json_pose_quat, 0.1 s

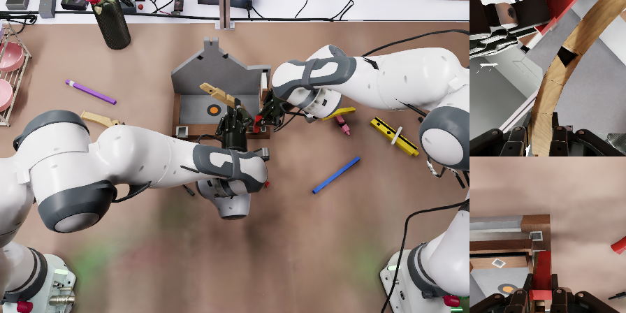R 467 -103 106, -1 50 -86, -100 1 1, 23. L 470 -18 183, 100 -1 0, 1 72 -70, 25. Camera -188 0 1147, 45 -2 -89, -1 -100 1
{"right": {"position": [0.467, -0.103, 0.106], "rotation": [0.180, -0.678, 0.687, 0.189], "gripper": 0.023}, "left": {"position": [0.470, -0.018, 0.183], "rotation": [0.654, -0.263, 0.656, -0.270], "gripper": 0.025}}

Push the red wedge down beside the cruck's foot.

{"right": {"position": [0.477, -0.093, 0.109], "rotation": [0.190, -0.684, 0.681, 0.179], "gripper": 0.000}, "left": {"rotation": [0.654, -0.264, 0.655, -0.271], "gripper": 0.000}}
